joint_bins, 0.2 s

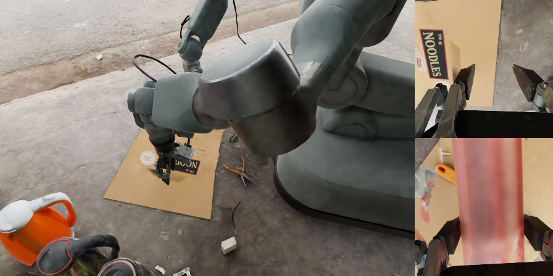R joints 12 70 -104 67 21 -1 -37, 432 -123 68, -8 12 -99, 80 60 1, 74. L joints -10 -25 78 -97 45 -40 47, 380 342 198, -1 0 -100, -6 100 0, 55. Camera 149 762 869, 17 -66 -73, -97 -24 -1

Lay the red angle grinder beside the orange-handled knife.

129 141 123 122 115 143 123 84 128 128 128 128 128 128 128 142
